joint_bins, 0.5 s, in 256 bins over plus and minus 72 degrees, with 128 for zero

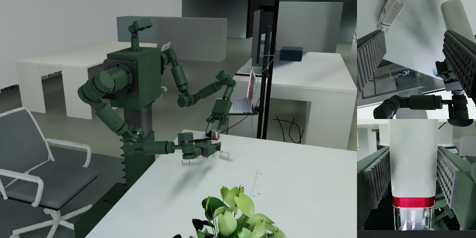R joints 124 -108 96 65 58 -82 -79, 467 -21 143, 13 97 -21, -99 13 0, 38. L joints -117 -104 102 -95 -46 111 -103, 418 91 162, -15 -74 -66, 91 -36 19, 56. Camera 852 -1681 903, -32 88 -34, 94 34 0

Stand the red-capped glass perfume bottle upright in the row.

124 128 131 119 128 135 115 96 129 132 174 105 153 149 125 165
